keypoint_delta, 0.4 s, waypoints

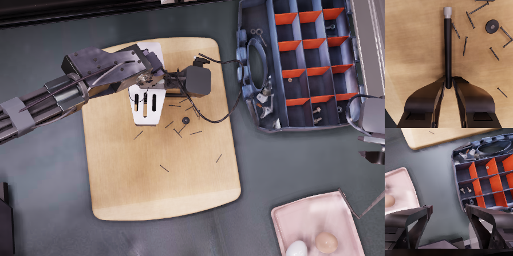R 291 737 102, -41 91 5, 12 -1 99, 54. L -83 857 202, 0 100 2, -2 2 -100, 7. Camera 888, 0 99 16, 100 0 0

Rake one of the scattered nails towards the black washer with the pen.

R500500500500500500500500500 L500492499498500509503500493
